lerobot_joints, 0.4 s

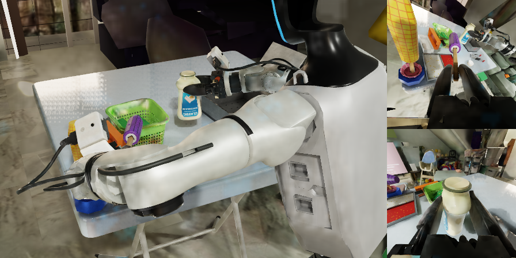R joints -43 -50 21 21 50 6 25, 418 -157 126, 82 55 -19, 56 -83 -1, 44. L joints -36 91 -47 -3 -96 4 -42, 288 161 138, 48 -81 -35, -67 -59 44, 9. Camera -261 594 571, 58 -66 -48, -75 -66 0
{"right_j1.pos": -42.9, "right_j2.pos": -49.7, "right_j3.pos": 20.7, "right_j4.pos": 21.3, "right_j5.pos": 49.8, "right_j6.pos": 6.0, "right_j7.pos": 25.0, "right_grip.pos": 56, "left_j1.pos": -35.5, "left_j2.pos": 91.4, "left_j3.pos": -46.7, "left_j4.pos": -2.6, "left_j5.pos": -95.8, "left_j6.pos": 4.2, "left_j7.pos": -42.1, "left_grip.pos": 11}

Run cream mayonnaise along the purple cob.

{"right_j1.pos": -41.9, "right_j2.pos": -55.0, "right_j3.pos": 17.1, "right_j4.pos": -2.3, "right_j5.pos": 58.0, "right_j6.pos": 17.4, "right_j7.pos": 13.5, "right_grip.pos": 0, "left_j1.pos": -35.5, "left_j2.pos": 91.4, "left_j3.pos": -46.7, "left_j4.pos": -2.6, "left_j5.pos": -95.8, "left_j6.pos": 4.2, "left_j7.pos": -42.1, "left_grip.pos": 0}
